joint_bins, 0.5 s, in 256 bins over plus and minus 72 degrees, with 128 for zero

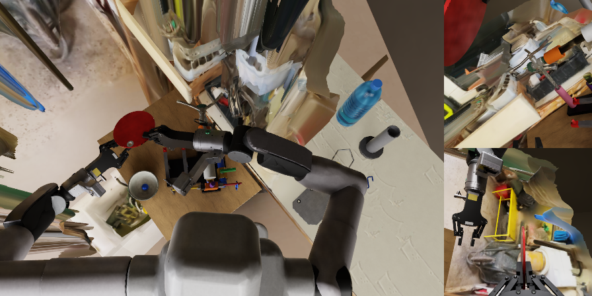R joints 61 25 -62 -113 -10 3 38, 346 201 345, 16 95 -26, 23 22 95, 3. L joints -48 94 99 -99 -15 -50 18, 379 309 158, 73 -67 -12, -57 -51 -65, 23. Camera 46 10 1223, 30 -1 -95, 3 -100 1

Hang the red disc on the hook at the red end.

107 147 148 114 181 140 140 0 125 126 114 136 53 148 28 89
